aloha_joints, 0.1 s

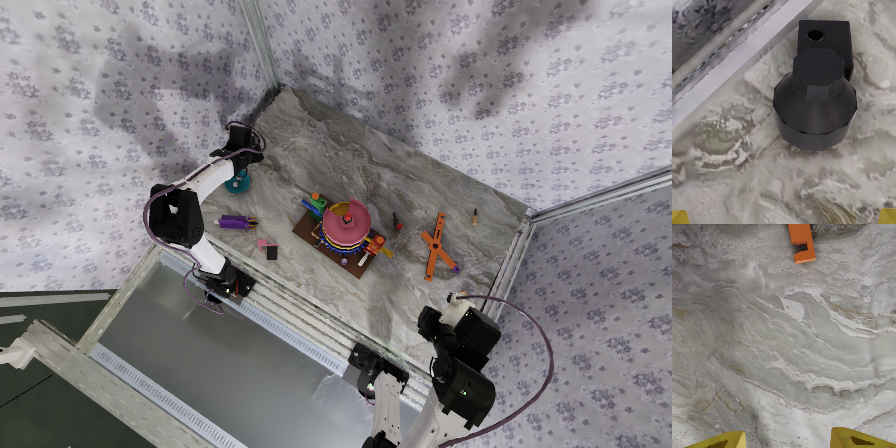R joints -2 66 81 -83 -2 -4, 223 -306 252, 38 2 -93, 4 -100 0, 27. L joints 16 107 68 -18 -18 -23, 416 485 60, 39 44 -80, 72 -69 -3, 61. Camera 168 -44 942, 20 11 -97, 50 -87 0
[0.271, 1.871, 1.187, -0.321, -0.309, -0.396, 0.66, -0.042, 1.146, 1.413, -1.449, -0.040, -0.077, 0.29]

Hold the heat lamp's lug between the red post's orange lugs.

[0.290, 1.927, 1.219, -0.241, -0.256, -0.344, 0.66, -0.042, 1.146, 1.413, -1.449, -0.040, -0.077, 0.29]
